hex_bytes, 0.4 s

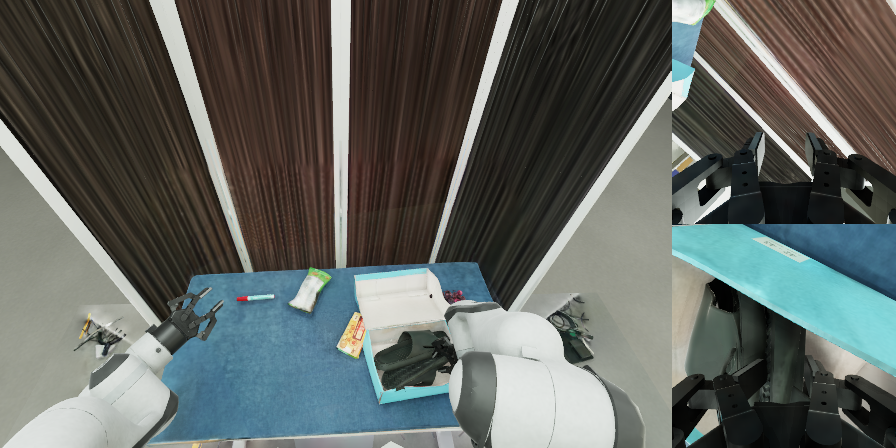R 301 1078 425, -41 88 23, 45 41 -79, 36. L -345 798 486, 58 2 81, -60 -67 44, 38. Camera 1154, -1 73 69, 100 2 0

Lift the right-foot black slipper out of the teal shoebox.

7F67EA7DA7F484D7E6FFD8008008008008008008E0
